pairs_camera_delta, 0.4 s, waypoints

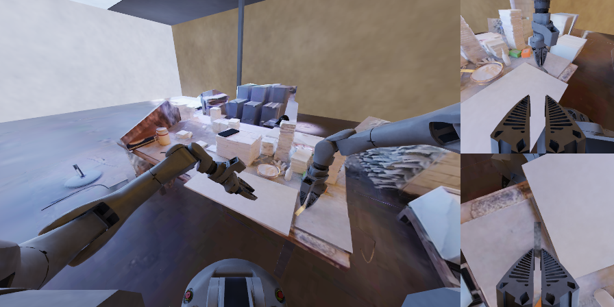R 385 264 728, 0 86 50, -62 -40 68, 16. L 105 187 656, 72 54 44, 14 50 -85, 38. Base. Camera 610, 0 -86 -51

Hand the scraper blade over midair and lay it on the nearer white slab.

R: position x=-7 y=-28 z=-20 rotation rx=-0.3 ry=+2.5 rz=+1.8 grip=-3 | L: position x=+0 y=+0 z=+0 rotation rx=-0.1 ry=+0.0 rz=-0.1 grip=+1 | base forward=+0 left=+0 turn_left=+0.0
